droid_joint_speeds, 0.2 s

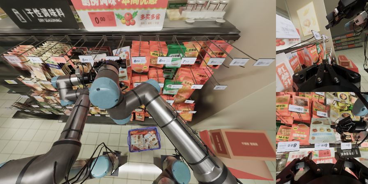R joints 129 -90 78 -148 -114 11, 485 169 1555, 92 23 -32, -23 97 4, 88. L joints 103 -87 101 -138 -173 -110, 519 248 1398, 29 -95 -10, -93 -26 -24, 2. Camera 80 2 1854, 56 5 -83, 5 -100 -2

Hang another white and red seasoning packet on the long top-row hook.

[0.00, 0.00, 0.00, 0.00, 0.00, 0.00, 0.00, -0.02, 0.08, 0.02, -0.01, 0.02, -0.07, 1.00]
